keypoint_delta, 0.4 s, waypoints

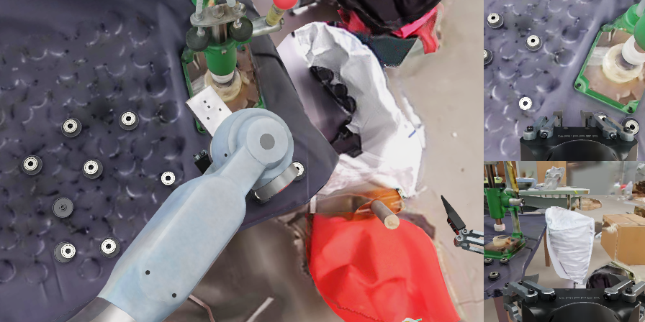R 335 1105 238, -43 29 85, 89 0 45, 103. L -44 1175 299, -19 96 23, 78 0 62, 28. Camera 1215, 0 97 23, 100 0 0

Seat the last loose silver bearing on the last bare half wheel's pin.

L430505463500499501500499501
